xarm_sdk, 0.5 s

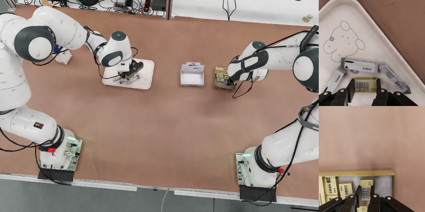R 467 -409 20, 0 5 -100, -100 10 0, 20. L 451 218 18, 0 -1 -100, -76 65 0, 39. Camera -210 -8 1085, 41 2 -91, 9 -100 2
right.set_servo_cartesian([466.7, -408.7, 20.1, 180.0, 3.1, -95.6])
right.set_gripper_position(191)
left.set_servo_cartesian([450.7, 218.3, 18.3, -179.8, -0.4, -130.7])
left.set_gripper_position(378)

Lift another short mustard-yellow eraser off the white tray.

right.set_servo_cartesian([473.0, -409.7, 19.9, 179.6, 3.1, -95.6])
right.set_gripper_position(336)
left.set_servo_cartesian([450.6, 218.3, 18.2, -179.8, -0.4, -130.7])
left.set_gripper_position(4)
